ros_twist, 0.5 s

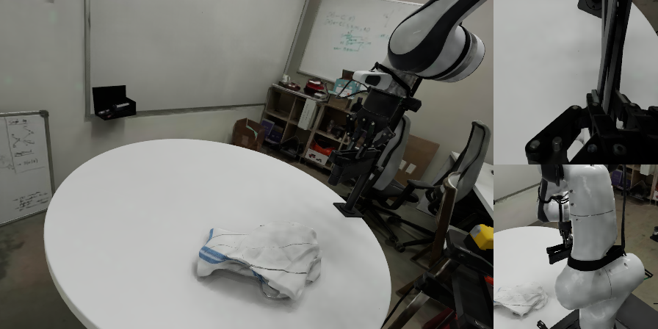R 462 -269 240, 4 -2 -100, -97 24 -5, 19. Camera 380 447 415, 44 -80 -41, -79 -56 26

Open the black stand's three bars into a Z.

twist: {linear: {x: -0.117, y: -0.025, z: 0.000}, angular: {x: 0.00, y: 0.00, z: 0.67}}
gripper: {position: 0.000}
